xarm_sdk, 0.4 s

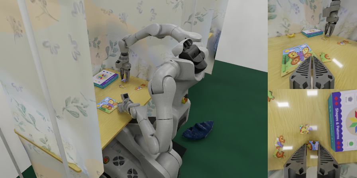R 614 -289 27, 0 0 -100, 100 -7 0, 52. L 439 9 20, 75 -44 -49, -51 -86 0, 4. Camera -419 1022 1061, 48 -67 -56, -81 -58 0
right.set_servo_cartesian([613.8, -288.9, 26.5, 179.8, -0.2, 85.9])
right.set_gripper_position(368)
left.set_servo_cartesian([439.0, 9.1, 20.2, -179.4, -60.6, -31.0])
left.set_gripper_position(30)

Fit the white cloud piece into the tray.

right.set_servo_cartesian([615.9, -290.5, 35.2, 179.5, -0.1, 85.5])
right.set_gripper_position(347)
left.set_servo_cartesian([438.9, 9.0, 20.2, -179.5, -60.5, -30.9])
left.set_gripper_position(31)
